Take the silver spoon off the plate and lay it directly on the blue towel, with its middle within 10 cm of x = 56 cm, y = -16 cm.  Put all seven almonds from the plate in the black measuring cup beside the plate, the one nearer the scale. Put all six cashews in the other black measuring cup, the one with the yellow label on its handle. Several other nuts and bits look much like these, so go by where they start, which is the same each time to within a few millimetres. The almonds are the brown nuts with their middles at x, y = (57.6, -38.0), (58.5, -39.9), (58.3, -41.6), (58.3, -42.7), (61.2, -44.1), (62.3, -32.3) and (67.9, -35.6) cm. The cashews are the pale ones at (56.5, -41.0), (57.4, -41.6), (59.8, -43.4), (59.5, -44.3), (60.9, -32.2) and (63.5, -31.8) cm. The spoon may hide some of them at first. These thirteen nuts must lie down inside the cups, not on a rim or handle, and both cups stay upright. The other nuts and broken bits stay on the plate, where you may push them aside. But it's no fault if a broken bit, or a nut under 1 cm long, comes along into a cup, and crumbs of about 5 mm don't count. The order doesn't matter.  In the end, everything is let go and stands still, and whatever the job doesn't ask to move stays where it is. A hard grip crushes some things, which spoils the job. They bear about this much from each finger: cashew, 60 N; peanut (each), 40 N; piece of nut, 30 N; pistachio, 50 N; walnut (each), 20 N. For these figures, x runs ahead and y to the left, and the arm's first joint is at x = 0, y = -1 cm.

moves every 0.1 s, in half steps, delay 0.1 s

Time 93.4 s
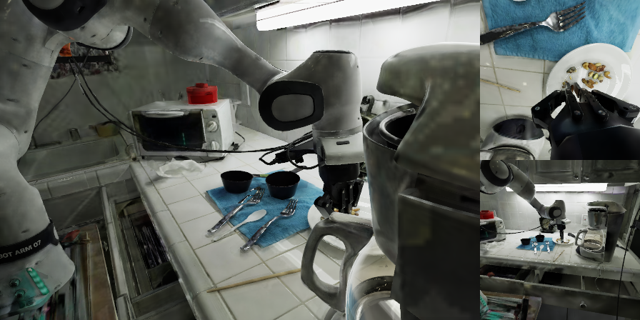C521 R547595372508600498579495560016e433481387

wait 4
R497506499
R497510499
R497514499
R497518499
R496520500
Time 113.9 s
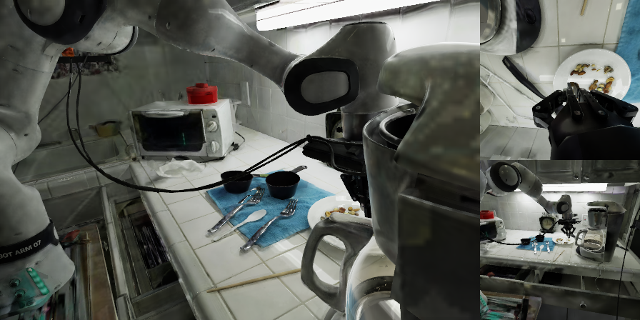C521 R558585362511599495455509589012e437485378

R495504496
R496506497
R497506499
hold
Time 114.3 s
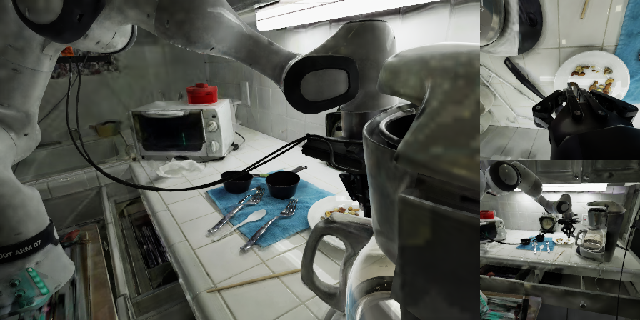C521 R558585362511599494454510588012e437484378

hold
hold
R503498501
hold
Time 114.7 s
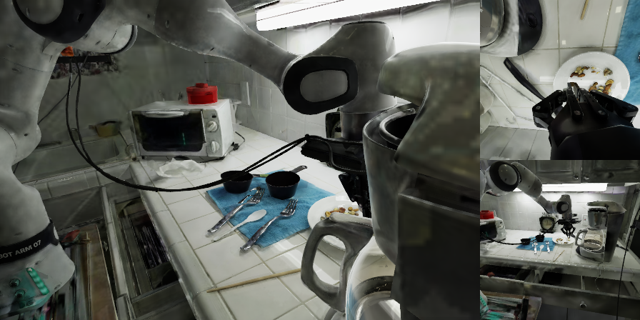C521 R557586362510599494454510588012e437484378

hold
hold
hold
hold
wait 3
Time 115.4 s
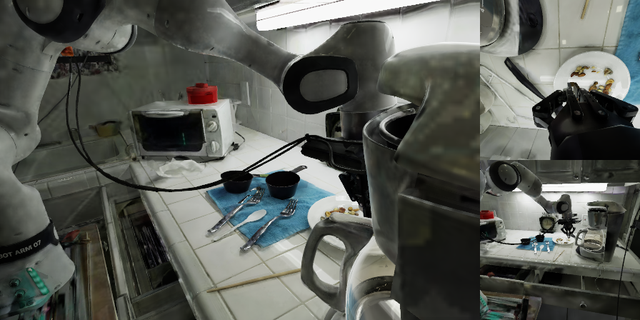C521 R557585362511599494454510588012e437484378

R496494506
R492486511501498502490
R473476530
R452470547500494504490
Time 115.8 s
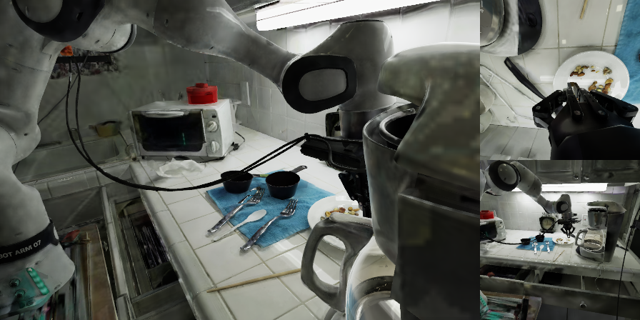C521 R557585362511599494454511588012e436483378

R451474545500494504490
R440480553503494505490
R433490557503496505490
R425496561503496505490
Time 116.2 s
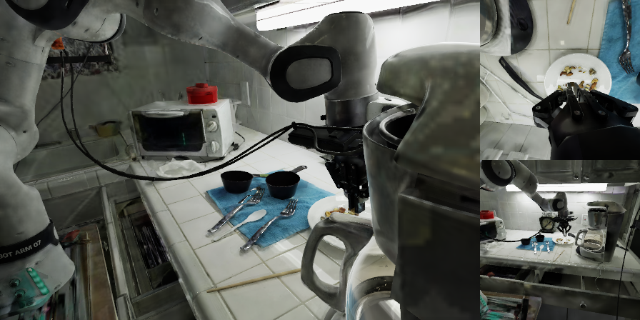C521 R551581370510599494452510587012e431479380

R422498567502496504490
R422498571501494502490
R420496572501494502490
R420496572502494504490
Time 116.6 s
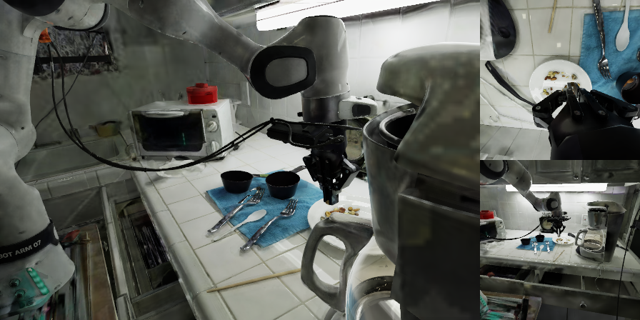C521 R541581379508600495450508586012e424473382

R422494571504494503490
R425494568503494501490
R426494567
R426494567501496502490
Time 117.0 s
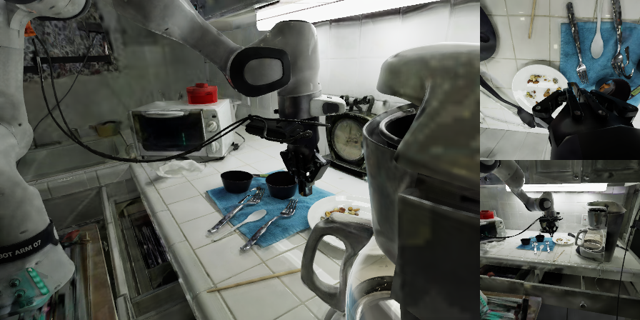C521 R530582390506600496447507585012e417468384

R427492569501496502490
R428492570501494502490
R430492569503494501490
R430492569503494501490
